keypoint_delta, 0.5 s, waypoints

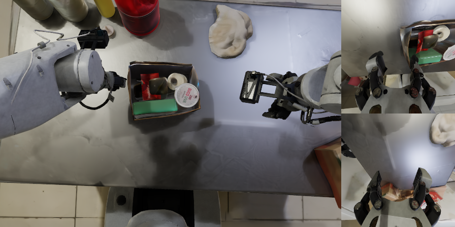R 277 648 99, -16 99 4, 25 0 97, 91. L -153 693 147, 8 99 13, 100 -8 -1, 66. Camera 861, 2 100 9, 100 -2 0

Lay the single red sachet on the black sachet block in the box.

R500500500501500504499500496 L444481495497504497488497512
